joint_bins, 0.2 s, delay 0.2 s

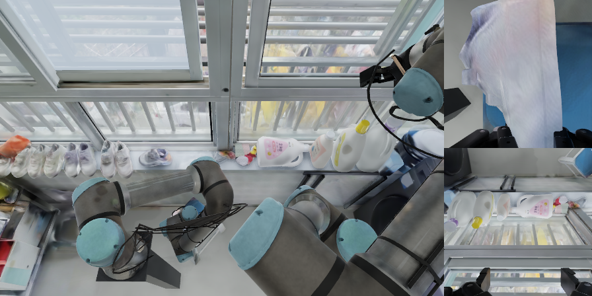R joints 44 -127 109 -95 -70 -41, 375 -414 1416, 49 -2 -87, 1 100 -2, 87. L joints 29 24 101 -213 -88 69, 248 195 387, 2 5 -100, 76 -65 -2, 40. Camera -154 15 1919, 53 1 -85, 0 -100 0

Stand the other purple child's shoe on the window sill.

128 128 128 128 128 128 254 124 107 136 165 154 129 0
